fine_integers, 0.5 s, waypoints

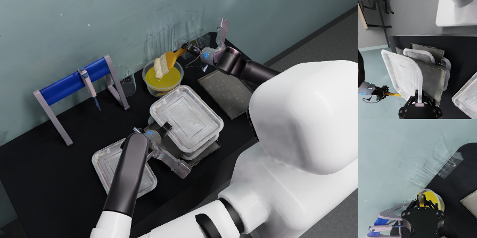R 647 -161 226, 90 4 -44, -33 -59 -73, 12. L 399 93 160, 36 -62 -70, -4 74 -68, 11. Camera -82 375 1103, 44 -31 -84, -57 -82 0
64701,-16110,22647,-20699,10152,-12600,1176,39934,9322,16036,-2369,26182,-10081,1050

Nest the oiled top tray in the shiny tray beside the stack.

64516,-16244,14836,-19823,10349,-12342,0,40306,13678,18362,-2412,25697,-11034,0
